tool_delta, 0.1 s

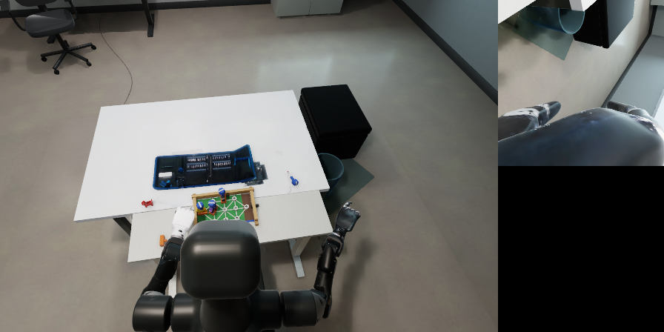R 485 1109 529, 37 59 72, 12 -80 59, 47, tips -34 81 169, -36 147 180, -33 94 115, -52 94 112, -70 99 108. L -253 1107 482, -6 87 49, 29 -46 84, 66, tips 3 79 166, 5 162 179, 14 99 111, 32 102 111, 50 107 111. Camera 1237, 1 82 57, 100 -2 0

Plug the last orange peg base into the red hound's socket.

R500500500500500500505t500501500i500500500 L556448504514489485505t500500500i500500500l500500500
